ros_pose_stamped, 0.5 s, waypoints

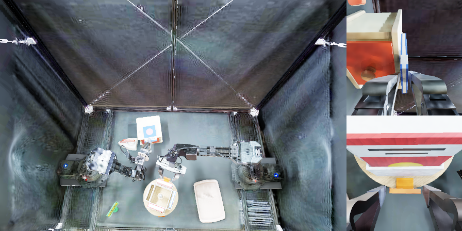R -62 21 185, -47 19 -86, 33 94 3, 51. L 163 133 119, 97 -23 -1, 1 0 100, 10. Camera -224 9 1256, 44 -1 -90, 1 -100 2
right_pose: {position: {x: -0.0624, y: 0.0209, z: 0.1852}, orientation: {x: -0.156, y: -0.953, z: -0.057, w: 0.254}}
right_gripper: {position: 0.0510}
left_pose: {position: {x: 0.1629, y: 0.1334, z: 0.1190}, orientation: {x: 0.558, y: 0.440, z: 0.436, w: 0.552}}
left_gripper: {position: 0.0105}

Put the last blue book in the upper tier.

right_pose: {position: {x: -0.0496, y: 0.0152, z: 0.2204}, orientation: {x: -0.158, y: -0.952, z: -0.057, w: 0.255}}
right_gripper: {position: 0.0523}
left_pose: {position: {x: 0.1495, y: 0.1334, z: 0.1383}, orientation: {x: 0.556, y: 0.451, z: 0.432, w: 0.549}}
left_gripper: {position: 0.0000}
